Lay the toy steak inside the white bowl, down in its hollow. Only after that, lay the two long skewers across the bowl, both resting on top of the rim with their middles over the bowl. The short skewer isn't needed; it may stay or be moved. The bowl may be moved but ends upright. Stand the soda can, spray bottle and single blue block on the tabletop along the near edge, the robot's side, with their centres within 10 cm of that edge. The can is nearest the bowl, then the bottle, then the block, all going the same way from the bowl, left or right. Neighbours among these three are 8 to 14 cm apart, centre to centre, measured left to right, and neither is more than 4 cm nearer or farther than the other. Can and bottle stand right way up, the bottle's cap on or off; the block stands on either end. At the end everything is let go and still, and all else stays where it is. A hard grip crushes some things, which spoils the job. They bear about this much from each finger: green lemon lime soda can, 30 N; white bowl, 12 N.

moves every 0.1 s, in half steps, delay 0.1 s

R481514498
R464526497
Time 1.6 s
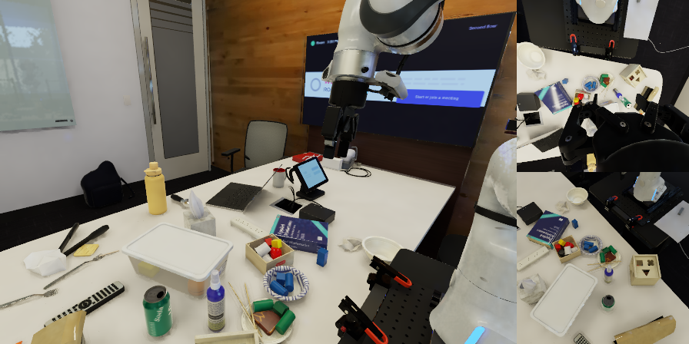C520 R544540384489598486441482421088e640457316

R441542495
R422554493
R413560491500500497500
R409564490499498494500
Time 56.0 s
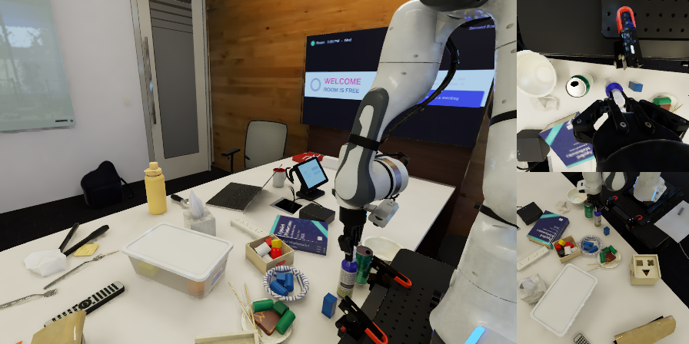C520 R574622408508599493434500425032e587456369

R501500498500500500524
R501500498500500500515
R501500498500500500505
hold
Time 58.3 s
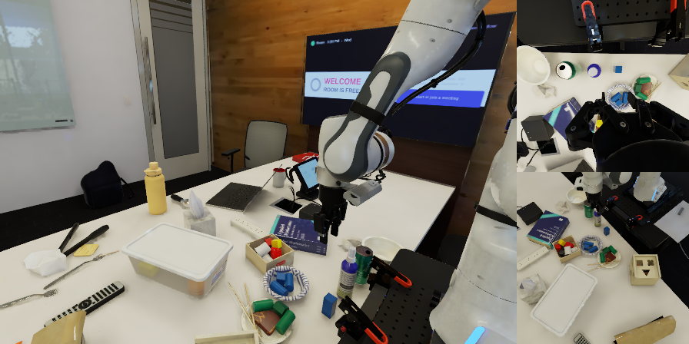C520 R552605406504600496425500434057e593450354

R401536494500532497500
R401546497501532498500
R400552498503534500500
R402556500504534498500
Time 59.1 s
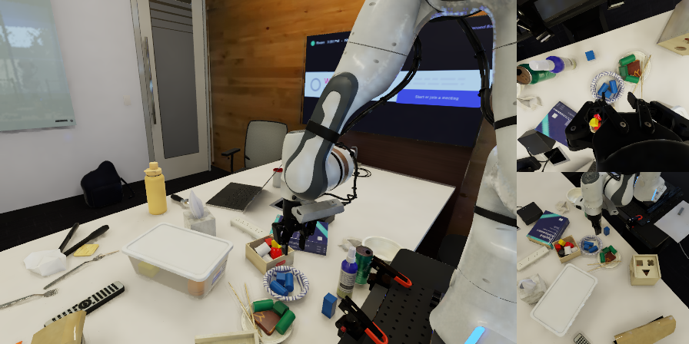C520 R526616403501600497409500458057e574458361

R402560500503530500500
R402562500503528500500
R403564498503528500500
R406570498503524500500
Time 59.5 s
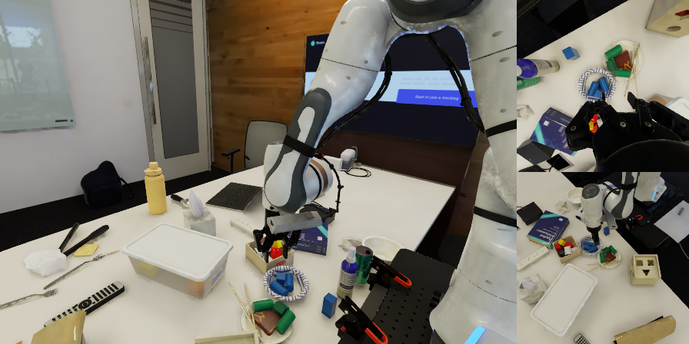C520 R514623403500600498404499471057e563465364

R411570497503520500500
R433558498504514498500
R444556500502510497500
R453550502501506498500
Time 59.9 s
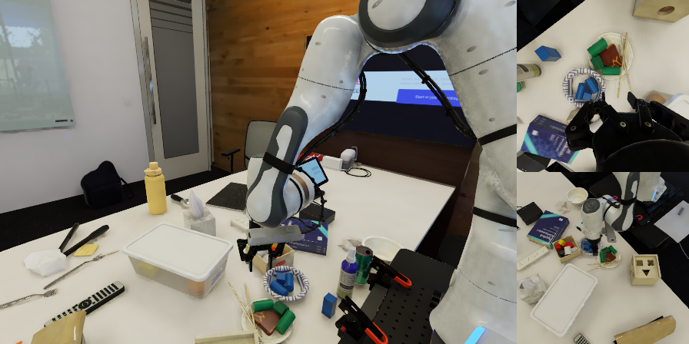C520 R504631401499600499403499477057e555472365

R459546504
R462542503
R469532501
R476530499
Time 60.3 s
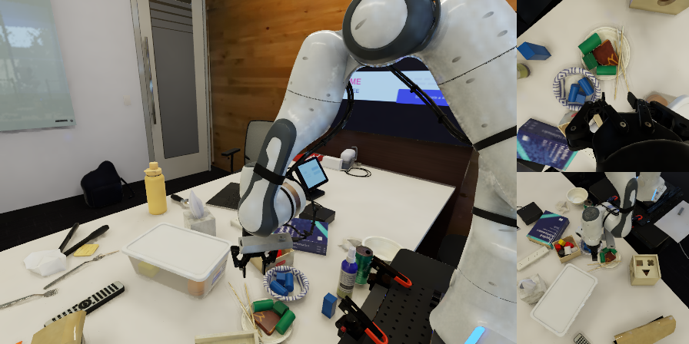C520 R500637402499600499403499477057e551477366

R478526498
R481526498
R482526497
R482526497
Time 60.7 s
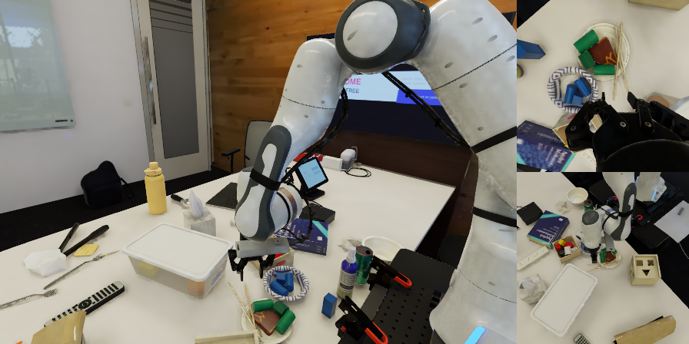C520 R499640402499600499403499477057e549480367

R484526498
R485520496
R487514497
R487510497
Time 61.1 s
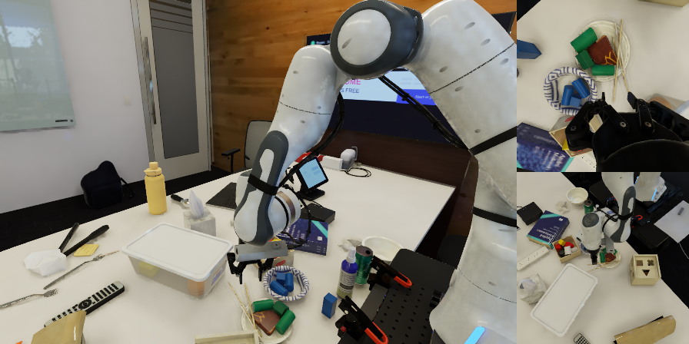C520 R498642402499600499403499477057e547482367

R490506497
R490506497
R492506497
R495504496
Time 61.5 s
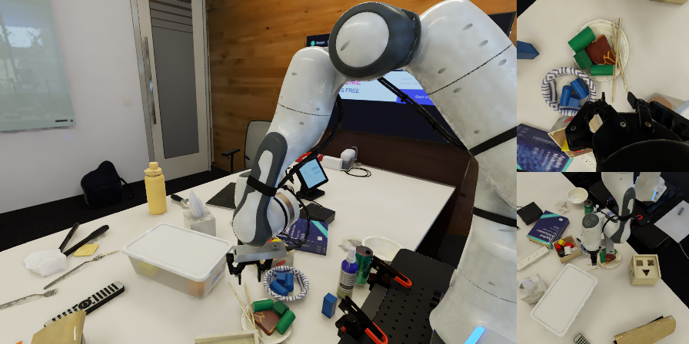C520 R497643402499600500402499479057e547483367

hold
hold
R503500502
R504498505
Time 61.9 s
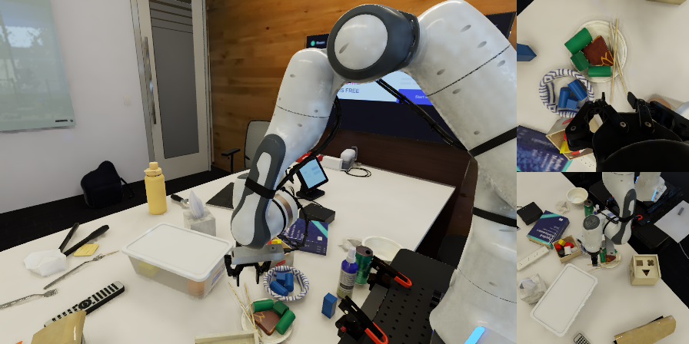C520 R496643401499600500402499479057e546483367

R505498504
R503498502
hold
hold
hold
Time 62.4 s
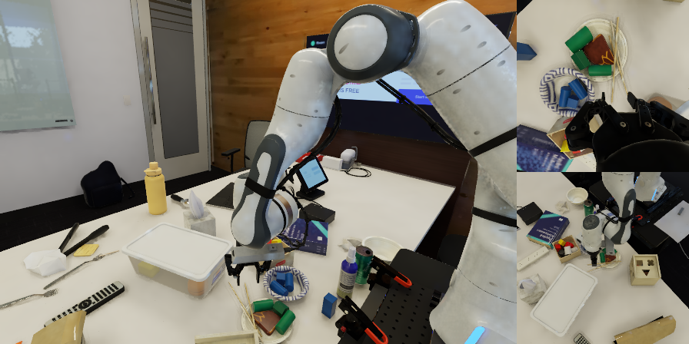C520 R497643402500600500402500479057e546483367

hold
hold
hold
hold
R499518502500500500466
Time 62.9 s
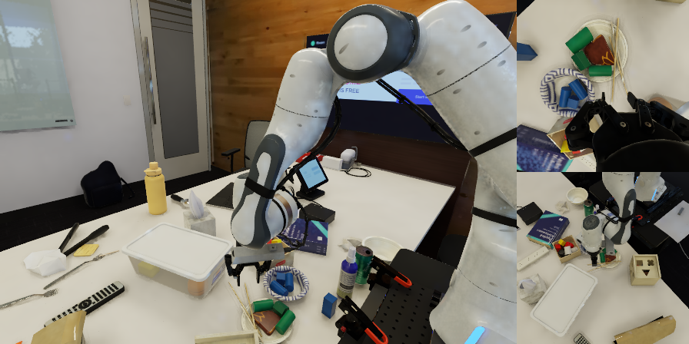C520 R497643402500600500402500479057e546484367

R495538504500502500466
R495556504500502500469
R495568504500502500479
R494566501502502501489
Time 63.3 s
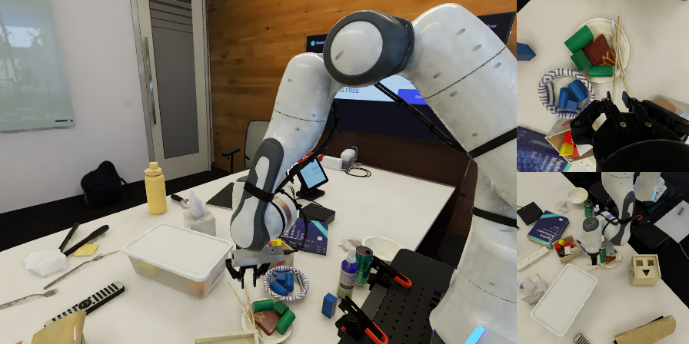C520 R497648402501600499402501479024e544487368

R494558501
R492548501
R490540500
R490528497501502506500
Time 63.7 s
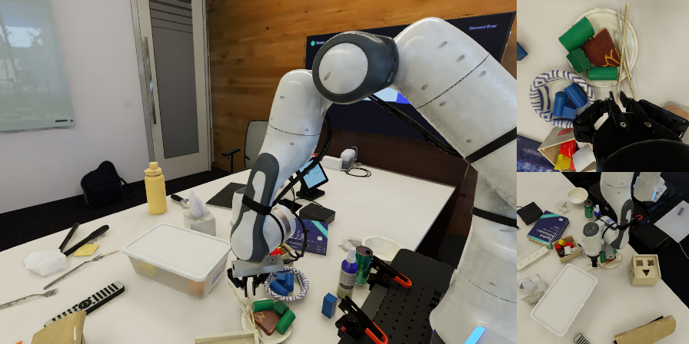C520 R498655402503600500402503479023e542492369

R491518495501502506500
R491512495501502506500
R490508497501502506500
R490506497501502506500
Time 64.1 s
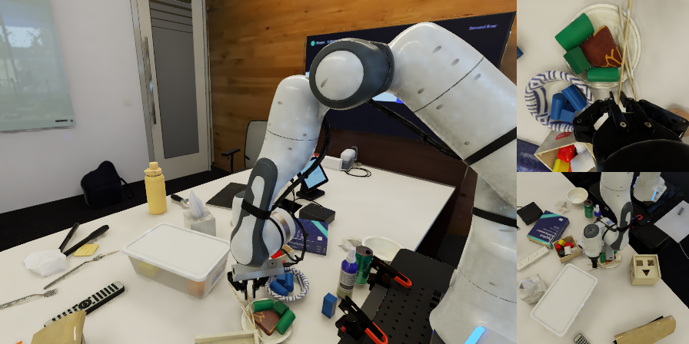C520 R498656402503600500402503479023e541494369

R490506497501502506500
R492506497501502506478
R494506498501502506478
R497506498499502504481
R500504500499502502491
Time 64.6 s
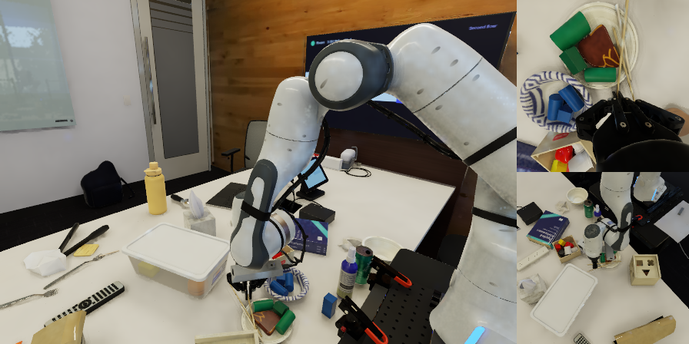C520 R497657401501600500402501479004e541494369

hold
hold
hold
hold
